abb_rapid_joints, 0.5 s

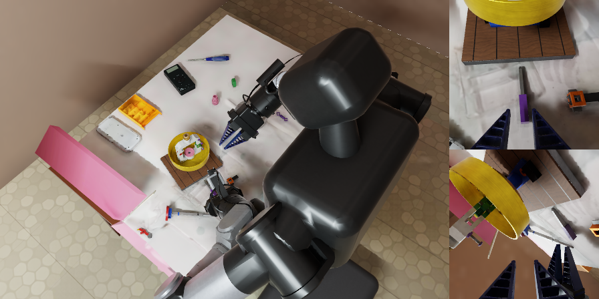R joints -15 -48 23 -108 -93 50 -19, 346 -61 130, 28 79 -55, -73 -19 -65, 21. L joints -28 47 -81 -130 -22 73 9, 285 62 46, 69 -28 -66, -35 -94 3, 25. Camera -42 415 1153, 32 -39 -86, -78 -62 -1
T_ROB_R: MoveAbsJ [-14.9,-48.0,22.5,-108.0,-92.8,49.6,-19.3], vmax, fine, tool0;
T_ROB_R: g_MoveTo 21.3;
T_ROB_L: MoveAbsJ [-28.0,47.1,-81.0,-130.4,-22.3,72.8,8.7], vmax, fine, tool0;
T_ROB_L: g_MoveTo 25.1;

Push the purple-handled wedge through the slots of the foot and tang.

T_ROB_R: MoveAbsJ [-14.9,-48.0,22.3,-108.0,-92.8,49.8,-19.3], vmax, fine, tool0;
T_ROB_R: g_MoveTo 20.0;
T_ROB_L: MoveAbsJ [-27.7,42.9,-80.8,-125.4,-21.3,74.3,8.3], vmax, fine, tool0;
T_ROB_L: g_MoveTo 26.2;
